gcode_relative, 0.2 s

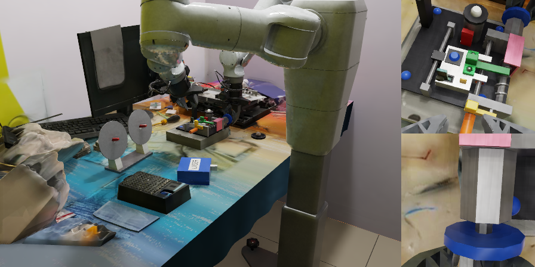R 352 -148 56, 1 4 -100, 100 -2 0, 11. L 398 62 154, 8 -59 -80, -96 -25 9, 22. Camera -335 999 522, 55 -75 -36, -81 -59 -1

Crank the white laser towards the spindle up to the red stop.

T1 G91 G1 X-2.7 Y0.6 Z5.2 A0.0 B0.0 C0.0 S7.6
T2 G91 G1 X0.0 Y0.0 Z0.0 A0.0 B0.0 C0.0 S22.3
